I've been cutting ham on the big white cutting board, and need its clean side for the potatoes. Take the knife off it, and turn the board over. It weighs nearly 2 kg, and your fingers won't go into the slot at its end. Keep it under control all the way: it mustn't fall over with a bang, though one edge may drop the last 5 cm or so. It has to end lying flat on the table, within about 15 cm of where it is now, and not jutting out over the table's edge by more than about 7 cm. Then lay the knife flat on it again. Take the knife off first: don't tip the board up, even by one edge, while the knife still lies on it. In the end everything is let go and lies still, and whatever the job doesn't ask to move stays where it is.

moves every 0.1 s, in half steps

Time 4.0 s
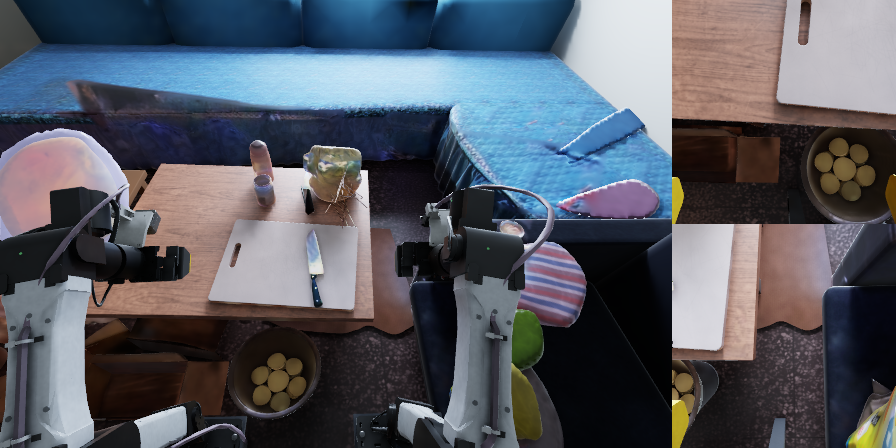C551 R548633338501588548600499501094 L410632334499588547600499505094

L510508503498500500500
L518516505496498500500
L539532512492496498495
L549540519490494499495
L541534520492492500500
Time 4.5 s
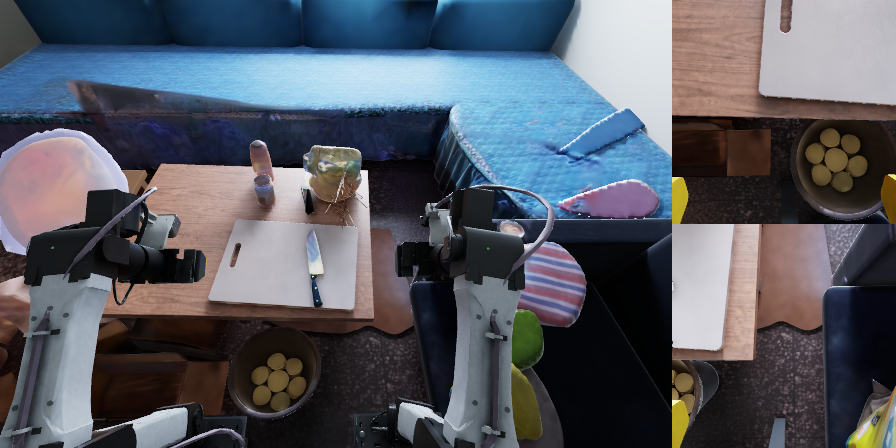C551 R548633338501588548600499501094 L418638335501591542600498502090

L541538522492488500495
L545544523492488500495
L553550523490488499500
L537538518492486498500
L537536520492486500494
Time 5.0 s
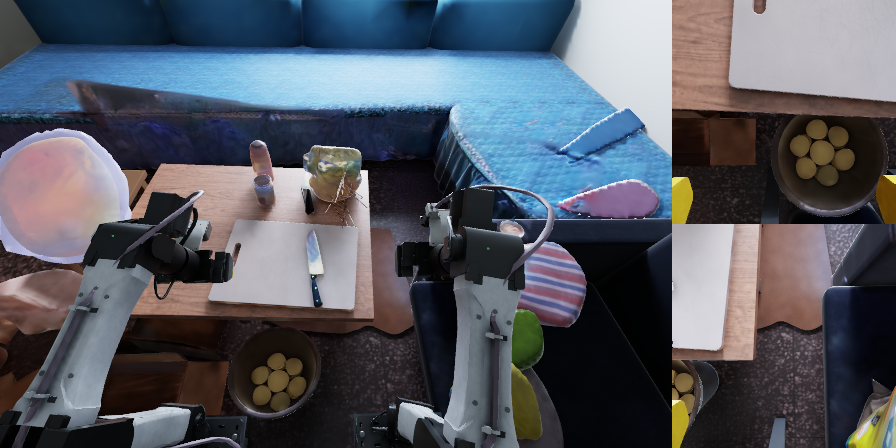C551 R548633338501588548600499501094 L428647338500594534600498505084

L545540523492488500494
L558550527490488501500
L539540520492488500500
L539538520492488500495
L545540521492488500495
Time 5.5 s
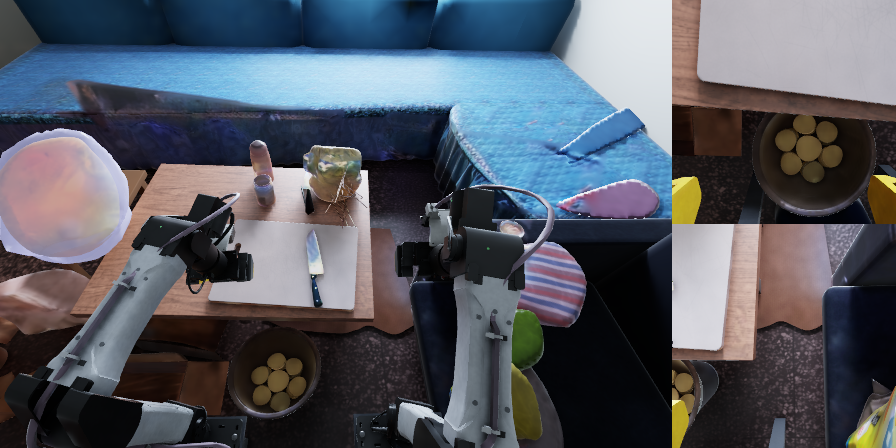C551 R548633338501588548600499501094 L438656341499597526600499508076

L560550527490490499500
L543536522494490498500
L543534522494490498495
L551538523494490498495
L566548528492492498500
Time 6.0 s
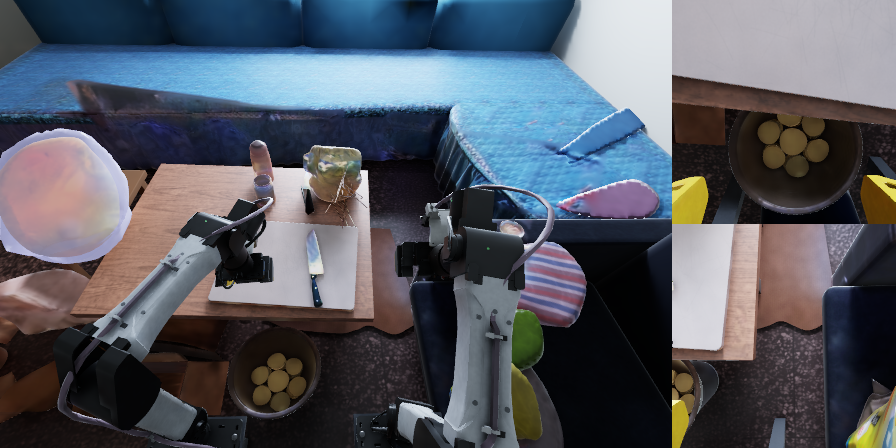C551 R548633338501588548600499501094 L449667344498599516599501511071

L550530527496492498500
L552522529498492496494
L560520537500492494494
L572532538498492494500
L558524531498492494500
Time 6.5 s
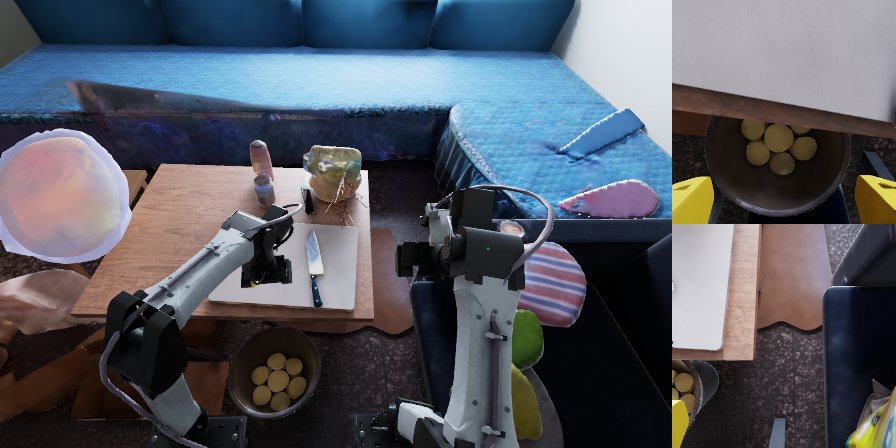C551 R548633338501588548600499501094 L458677347495600508599504513065

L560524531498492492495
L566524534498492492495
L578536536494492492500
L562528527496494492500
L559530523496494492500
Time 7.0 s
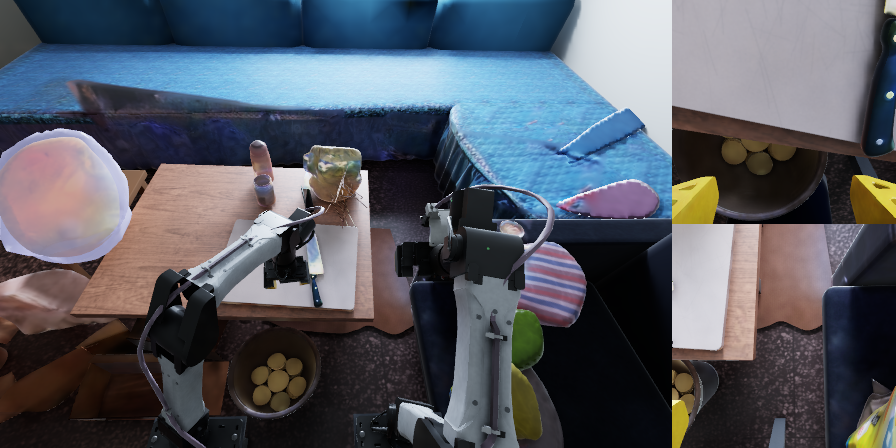C551 R548633338501588548600499501094 L469686351496600501599504516061

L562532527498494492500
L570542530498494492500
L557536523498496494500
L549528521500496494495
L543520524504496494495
